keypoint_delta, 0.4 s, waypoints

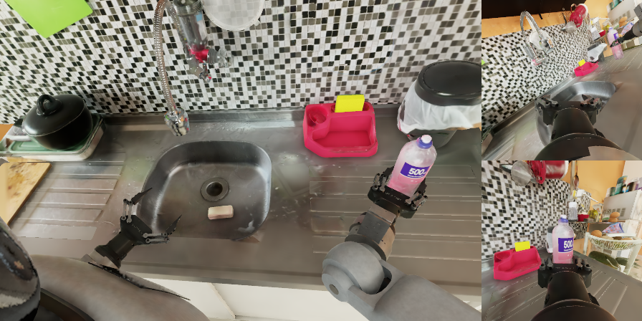R 305 571 382, 64 16 75, 76 0 -65, 59. L -271 611 378, 57 12 82, 70 45 -55, 102. Camera 704, -10 78 62, 99 13 0

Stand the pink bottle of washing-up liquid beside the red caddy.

R403473594493500491437503555 L500500500497498502503502497
